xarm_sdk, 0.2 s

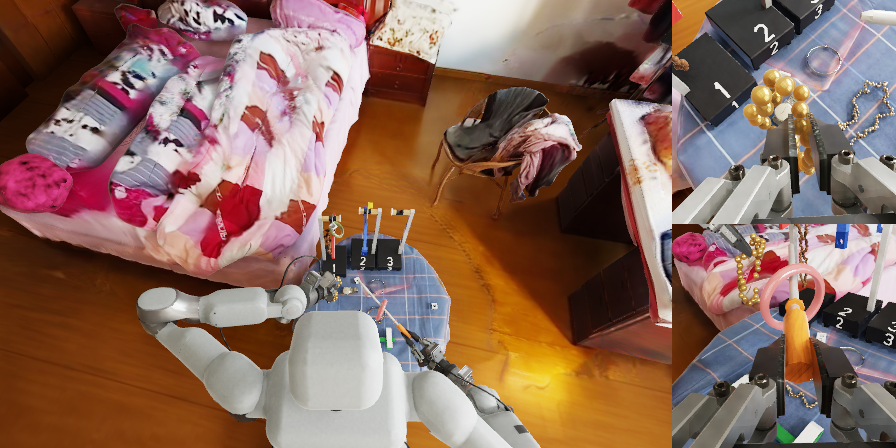R 230 -224 233, 73 63 -25, 64 -76 -5, 18. L 394 16 230, 46 -41 -79, -65 -76 1, 8. Camera -100 -13 1442, 53 2 -84, 2 -100 -1
right.set_servo_cartesian([230.3, -223.6, 232.8, -169.3, -75.5, 29.8])
right.set_gripper_position(154)
left.set_servo_cartesian([394.0, 16.0, 230.3, 178.9, -38.3, -39.8])
left.set_gripper_position(71)

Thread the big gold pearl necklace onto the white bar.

right.set_servo_cartesian([230.3, -223.7, 232.9, -169.3, -75.5, 29.6])
right.set_gripper_position(0)
left.set_servo_cartesian([421.7, 1.2, 259.0, 181.1, -41.3, -49.1])
left.set_gripper_position(0)
